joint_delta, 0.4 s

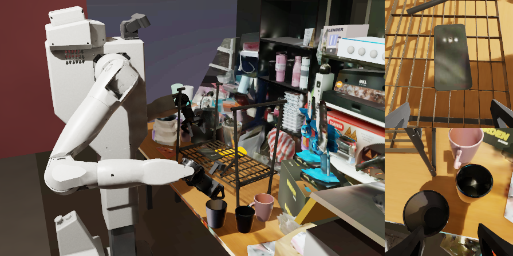R joints 47 -23 -35 124 -17 -39 36, 310 -460 190, 68 20 -71, 24 -97 -5, 59. L joints -1 22 -8 -115 -28 35 82, 469 109 225, 19 -66 -73, -96 -26 -1, 86. Camera -277 -1634 946, 36 87 -34, 93 -38 0

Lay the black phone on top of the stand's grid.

R500500500500500500500501 L497518495498513510496501
